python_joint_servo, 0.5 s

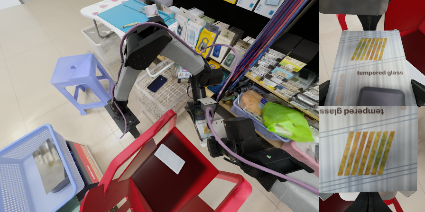R joints 62 111 78 -33 1 0, 213 -2 540, 20 36 -91, 88 -48 1, 0. L joints -30 119 79 -48 58 85, 256 84 557, -41 -74 -54, -88 47 3, 80. Camera -20 62 1044, 30 36 -88, 76 -65 0
right.servo_j([1.085, 1.945, 1.363, -0.571, 0.010, 0.005])
right.gripper.move(0.000)
left.servo_j([-0.532, 2.070, 1.379, -0.832, 1.004, 1.481])
left.gripper.move(0.080)

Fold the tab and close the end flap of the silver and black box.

right.servo_j([1.090, 1.600, 0.860, -0.170, 0.008, 0.003])
left.servo_j([-0.521, 2.093, 1.363, -0.810, 1.082, 1.503])
left.gripper.move(0.076)
